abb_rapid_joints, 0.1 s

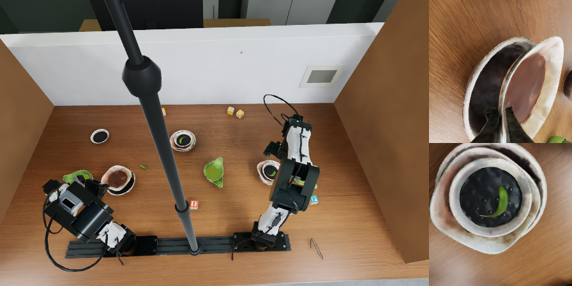R joints -20 96 77 -70 0 19, 281 -352 144, 0 0 -100, -63 -77 0, 100. L joints 55 84 38 -36 45 -7, 228 372 78, 63 -31 -71, 61 -37 71, 5. Camera -175 -49 995, 55 -4 -83, -4 -100 2
T_ROB_R: MoveAbsJ [-20.1,96.4,76.8,-70.3,0.0,18.7], vmax, fine, tool0;
T_ROB_R: g_MoveTo 99.9;
T_ROB_L: MoveAbsJ [55.3,84.1,37.7,-36.0,44.9,-7.4], vmax, fine, tool0;
T_ROB_L: g_MoveTo 4.8;

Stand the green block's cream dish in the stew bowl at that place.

T_ROB_R: g_MoveTo 100.5;
T_ROB_L: MoveAbsJ [55.6,86.8,35.6,-33.4,46.0,-6.4], vmax, fine, tool0;
T_ROB_L: g_MoveTo 0.0;
